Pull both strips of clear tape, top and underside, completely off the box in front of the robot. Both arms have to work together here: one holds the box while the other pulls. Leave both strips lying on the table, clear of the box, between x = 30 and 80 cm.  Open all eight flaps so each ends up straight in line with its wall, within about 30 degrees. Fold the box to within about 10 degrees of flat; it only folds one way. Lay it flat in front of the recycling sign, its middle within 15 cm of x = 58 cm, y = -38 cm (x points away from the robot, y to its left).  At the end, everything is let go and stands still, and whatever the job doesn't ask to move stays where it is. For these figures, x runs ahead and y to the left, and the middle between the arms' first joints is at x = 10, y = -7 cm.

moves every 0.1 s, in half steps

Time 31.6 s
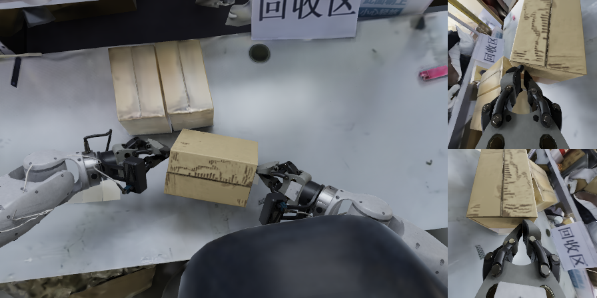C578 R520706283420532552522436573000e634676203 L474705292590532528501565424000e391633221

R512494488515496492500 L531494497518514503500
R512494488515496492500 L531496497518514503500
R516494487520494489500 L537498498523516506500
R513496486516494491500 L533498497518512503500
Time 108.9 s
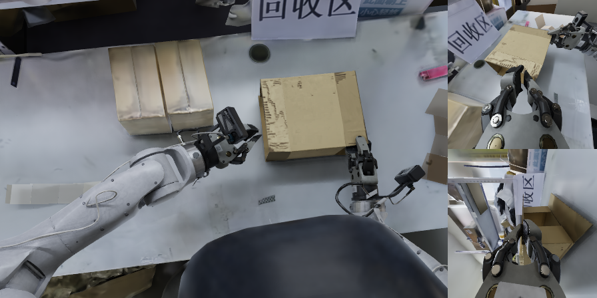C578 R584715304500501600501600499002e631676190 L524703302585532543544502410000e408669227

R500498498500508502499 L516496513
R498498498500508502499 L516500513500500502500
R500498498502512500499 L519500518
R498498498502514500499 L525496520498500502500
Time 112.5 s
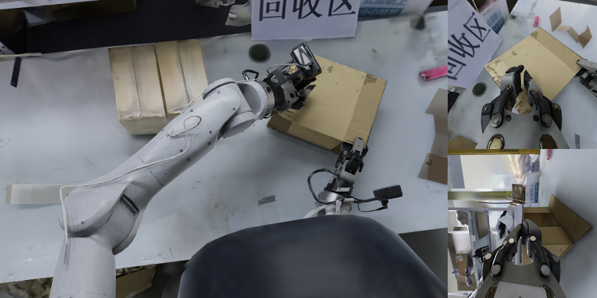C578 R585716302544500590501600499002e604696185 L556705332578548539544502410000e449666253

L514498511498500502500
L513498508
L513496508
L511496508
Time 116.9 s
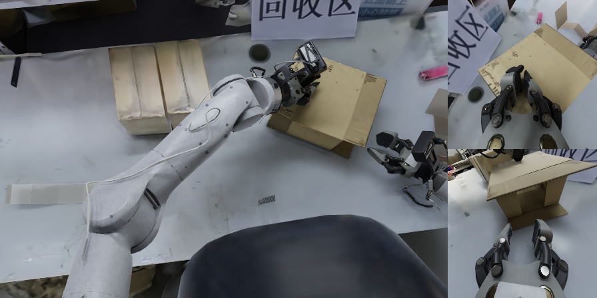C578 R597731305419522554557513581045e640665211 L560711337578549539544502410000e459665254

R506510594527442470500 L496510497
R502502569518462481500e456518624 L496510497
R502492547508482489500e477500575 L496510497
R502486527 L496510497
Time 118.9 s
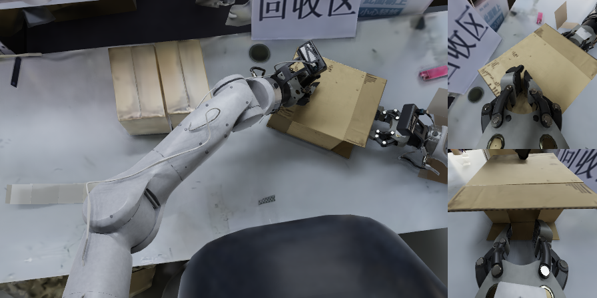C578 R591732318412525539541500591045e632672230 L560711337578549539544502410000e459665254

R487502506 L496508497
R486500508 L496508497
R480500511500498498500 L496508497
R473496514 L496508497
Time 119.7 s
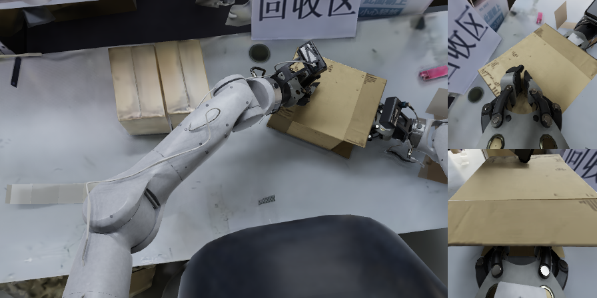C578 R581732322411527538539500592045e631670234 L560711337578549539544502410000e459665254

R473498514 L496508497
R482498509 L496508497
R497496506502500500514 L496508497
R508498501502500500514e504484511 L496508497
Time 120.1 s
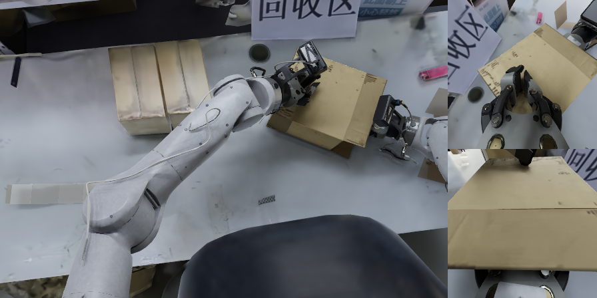C578 R578732323411526538539500592053e630671235 L560711336578549539544502410000e458665254

R514500498502500500522e509480510 L496508497
R524502492499500496515 L496508499
R526502492499500496525 L496508499
R526502492500500498523 L496508499
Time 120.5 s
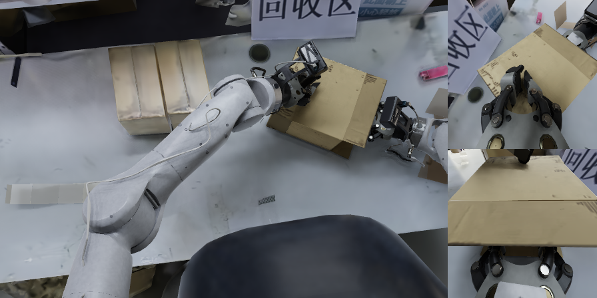C578 R582732322411527538539499592072e632668235 L560711336578549539544502410000e458665254

R520502491500500500532 L496508499
R516500491500500500523 L496508499
R520502489500500500525 L496508499
R526504490500500498516 L496508499
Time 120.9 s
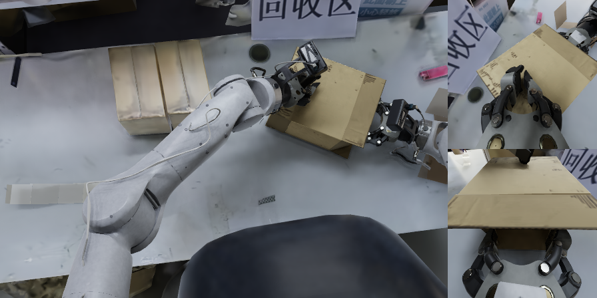C578 R585731321411525538539499592108e632667235 L560711336578549539544502410000e458665254

R524504504498500498513e497490518 L496508499
R521504520498500498505e487494530 L496508499
R512500522 L496508499
R508498522 L496508499
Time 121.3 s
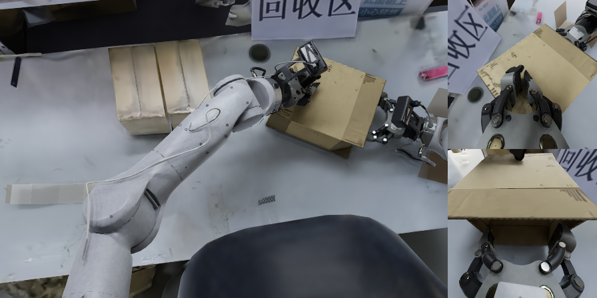C578 R588732323411526538539500592117e630667239 L560711336578549539544502410000e459665254

R510500524 L496508499
R508500522 L496508499
R498500500 L496508499
R493500481 L496508499
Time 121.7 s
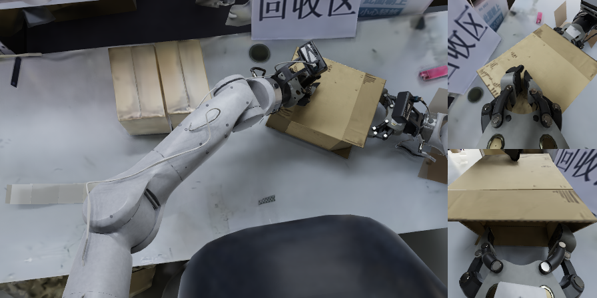C578 R588732325411526538539500592117e629667241 L560711336578549539544502410000e459665254

R495500473e525478482 L496508499
R495500473e525476484 L496508499
R495504469 L496508499
R495500473 L496508499
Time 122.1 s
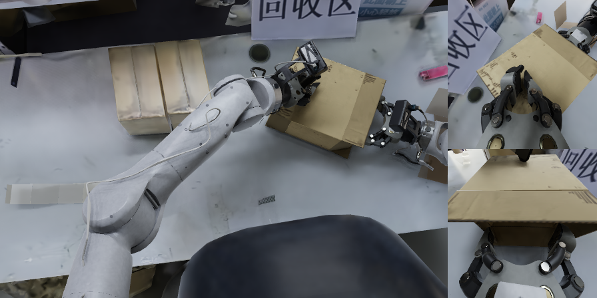C578 R586732320411526538539499592117e633664237 L560711336578549539544502410000e459665254

R495502471 L496508499
R493502470 L496508499
R493500472 L496508499
R508500491500500500474 L496508499
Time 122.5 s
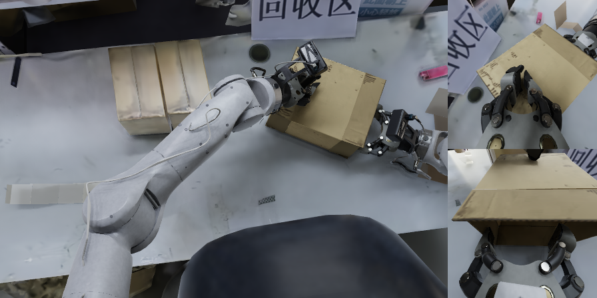C578 R585732315411526538539500592112e636662234 L560711336578549539544502410000e459665254

R521500510500500500474 L496508499
R525502519500502498483 L496508499
R521500520 L496508499
R520500516 L496508499
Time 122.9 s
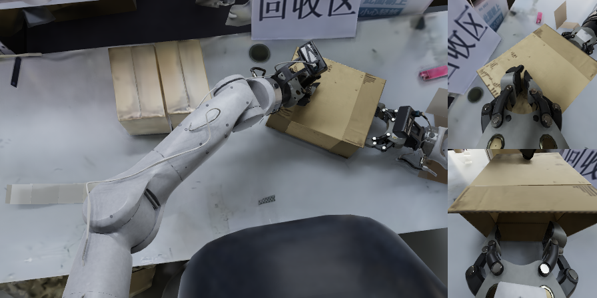C578 R589732317411526538539499592091e635663235 L560711336578549539544502410000e459665254

R514500513e490498521 L496508499
R513502504500500500460e495494515 L496508499
R516502499500498498460 L496508499
R519502497500500498472 L496508499
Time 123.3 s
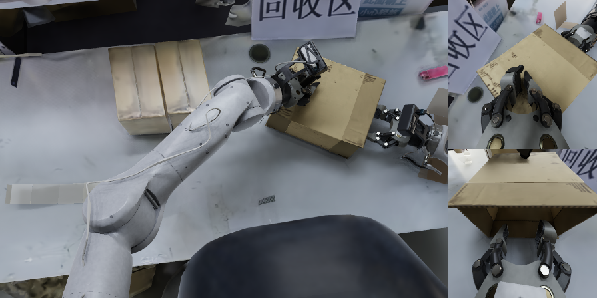C578 R591732318411526538539499592056e634662237 L560711336578549539544502410000e459665254

R517500497500500498491 L496508499
R515502494 L496508499
R517502497 L496508499
R515500496 L496508499
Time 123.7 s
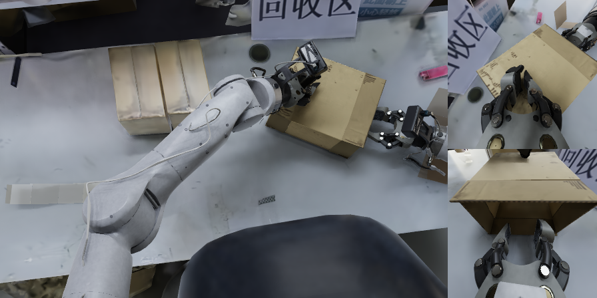C578 R593732317411526538539499592051e634662237 L560711336578549539544502410000e459665254

R515500496 L496508499
R515500496 L496508499
R515502496 L496508499
R515502496 L496508499
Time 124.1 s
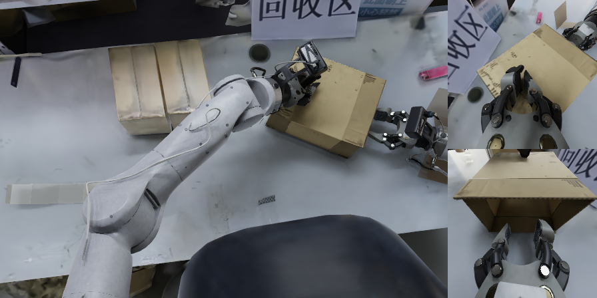C578 R595731316411526538539499592051e634662237 L560711336578549539544502410000e459665254

R515502496e501492508 L496508499
R515502496e501490508 L496508499
R514502498 L496508499
R514500498 L496508499
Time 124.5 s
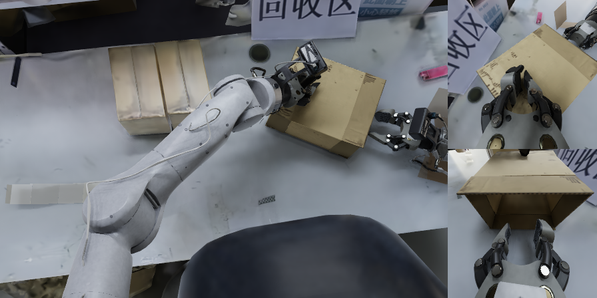C578 R597732316411526538539500592051e634661238 L560711336578549539544502410000e459665254

R511500498 L496508499
R508500499 L496508499
R506502499 L496508499
R506502499 L496508499
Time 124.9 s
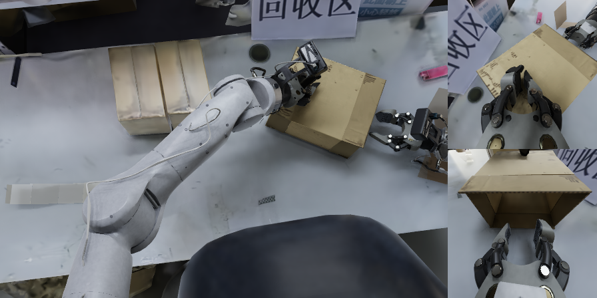C578 R598732315411526538539499592051e634661238 L560711336578549539544502410000e459665254

R504500501 L496508499
R504500501 L496508499
L496508499
L496508499
L496508499
L496508499
L496508499
L496508499
L496508499
L496508499
R509492495 L496508499
R515484492 L496508499
R520478491 L496508499
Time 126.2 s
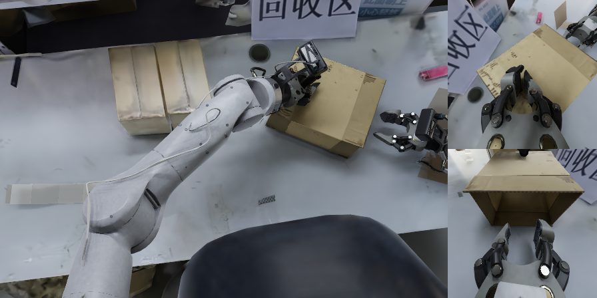C578 R601730315411527538539499592051e635660237 L560711336578549539544502410000e458665254

R518478491 L496508499
R513482494 L496508499
R511480496498502502510 L491508490
R509476495498504500510 L489510484
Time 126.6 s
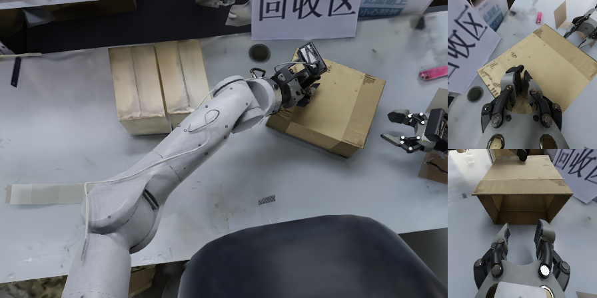C578 R604726313412527538540500592056e638656235 L560711335578549539544502410000e457665253

R511470496498506498506 L487510480
R511466498500506500500 L487510480
R513468498500506500500 L487510480
R509470497498508498521 L487512482
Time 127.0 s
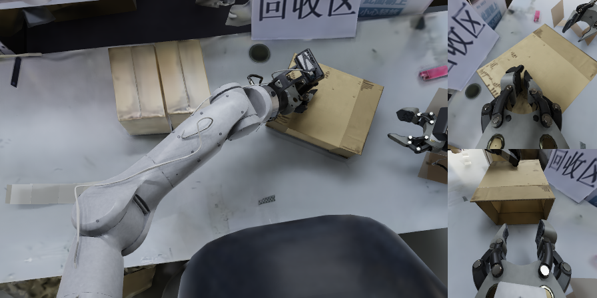C578 R606721313414530542544500590064e642651230 L558712332578549539544502410000e453667252

R506466499498508498521 L489512484
R504464499498508498513 L489514484
R504464501498510498500 L489514484
R504464501498510498500 L489514484
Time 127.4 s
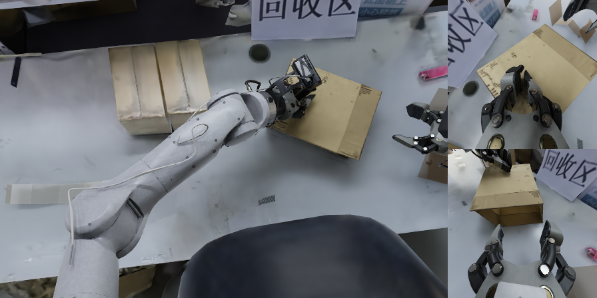C578 R608716312418533547550501586080e645644224 L557712329578549539544501410000e450669251

R506466501498508498500 L489514484
R504466501500508498520 L489516484
R504466501500510498520 L489516484
R504466499498510498513 L489518484
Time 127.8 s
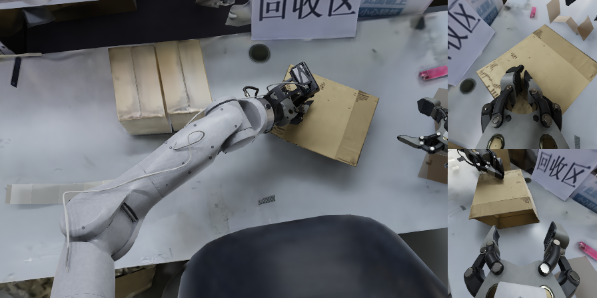C578 R609710313423535552556501583099e647639219 L556714325578550538543501410000e447670249

R504464499499508496500 L488516488
R504464501499508496500 L488512490
R504464501498510498500 L490504490
R504466501498510498521 L491504490
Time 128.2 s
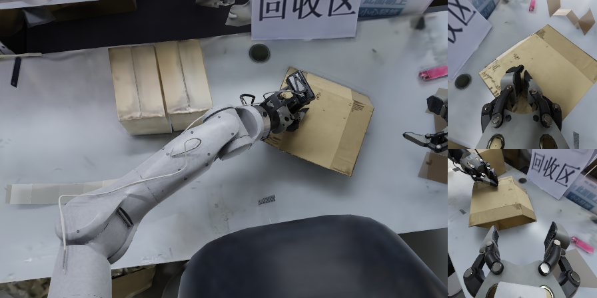C578 R610704312428539557562501579104e648633213 L554717322577551538543501410000e444672248

R504466501500508498521 L493504493
R504464501500508498513 L495502493
R504466501499510496500 L495502493
R504466501499510496500 L493502491
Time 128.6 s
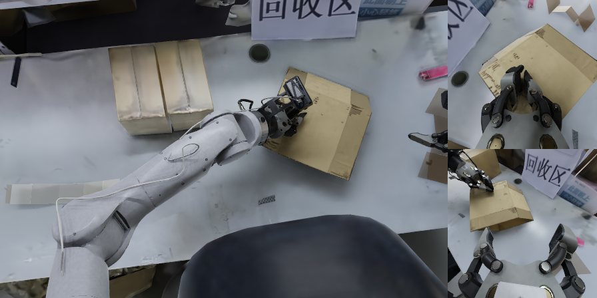C578 R612698313433542561567500574120e648629208 L553719319577551538543501410000e443673246

R502466500498508498500 L493504491
R500478500 L494508489
R498488500 L492512488
R496496501 L492516486
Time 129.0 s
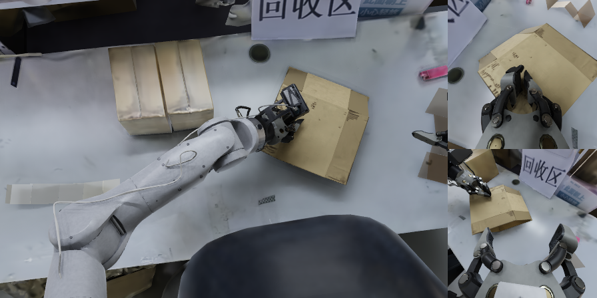C578 R613695312435543563569500572120e648627205 L551723316577551538543501410000e441675245

R496496501 L493510491
R496496501 L495512491
R496496501 L495512493
R498498502 L493516491
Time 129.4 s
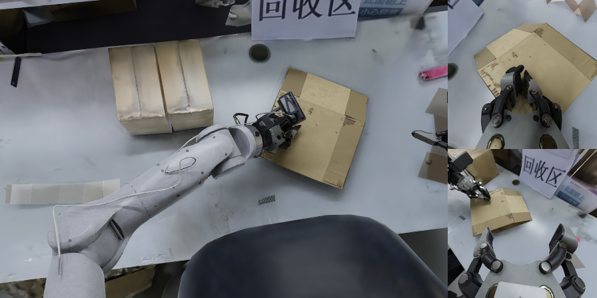C578 R612695312435543563569500572120e648627205 L550727314577551538543501410000e440676243

L493514493e498514486
L495512495e500514486
L496510499
L498508502
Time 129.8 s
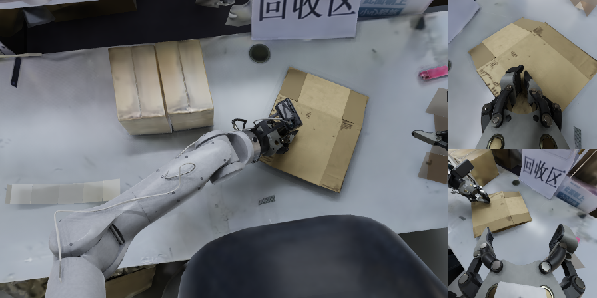C578 R612695312435543563569500572120e648627205 L549730312577551538543501410000e439679240

L498508502
L498506500
L500506502
L500502502
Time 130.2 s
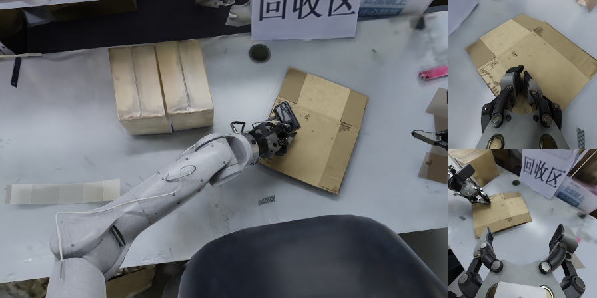C578 R612695313435543563569500572120e648627205 L549733311577551538544501410000e439679240

L500502502
L501500504
L499502504
L501502504
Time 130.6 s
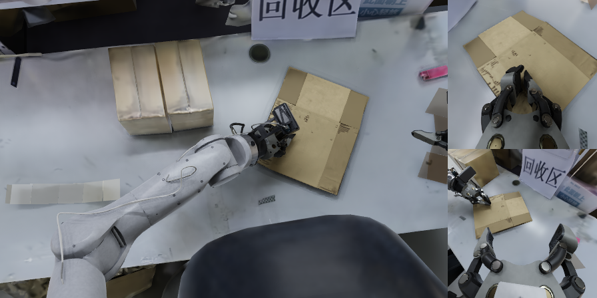C578 R612695313435543563569500572120e648627205 L549735311577551538544501410000e440680239

L502502502
L502502502
L501502504
L501502504
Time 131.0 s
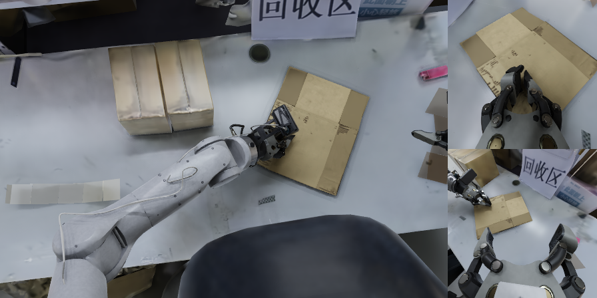C578 R612695313435543563569500572120e648627205 L549737310577551538544501410000e440680239

L501504504
L500506502
L498506502
L498506502
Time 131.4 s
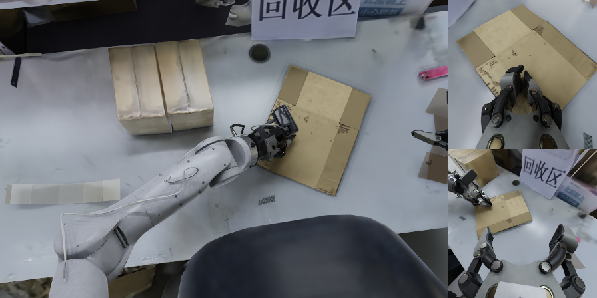C578 R612695313435543563569500572120e648627205 L549737311578550538544501410000e441680239

L498506502
L496506499
L496506499
L496506499
L496506499
L496506499
L496506499
L496506499
L496506499
L496506499
L496506499
L496506499
L496494499
L496482499
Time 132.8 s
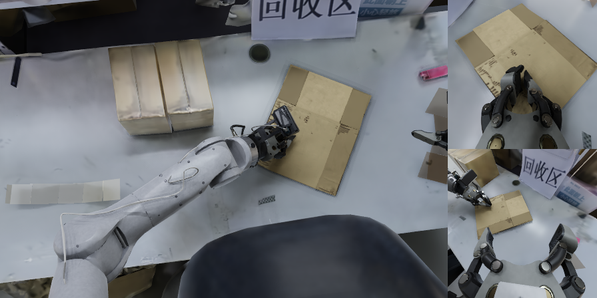C578 R612695313435543563569500572120e648627205 L549737310577551538543501410000e440680239

L495470503
L497462508
L498458510
L499466508
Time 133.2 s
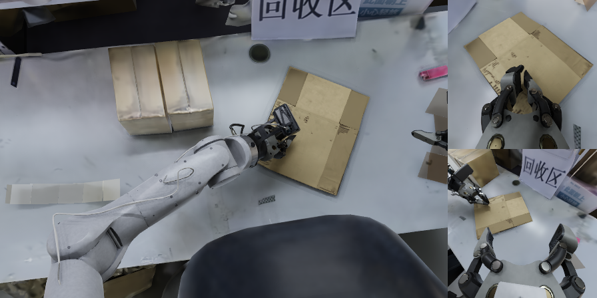C578 R612695313435543563569500572120e648627205 L548732309577551538543501410000e438679239

L493466507502500498525
L487466504502500498525
L485464506502498498518
L483464503
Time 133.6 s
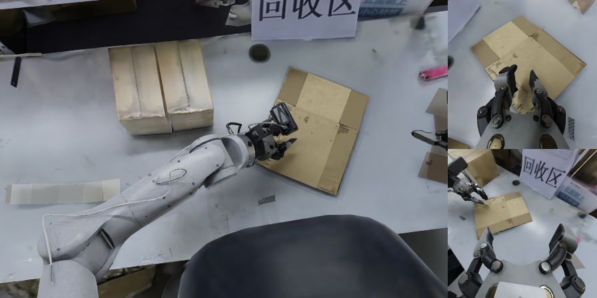C578 R612695313435543563569500572120e648627205 L546728308577552537543501410023e434678239

L484462501
L483464503
L491472505
L487474504502500498533
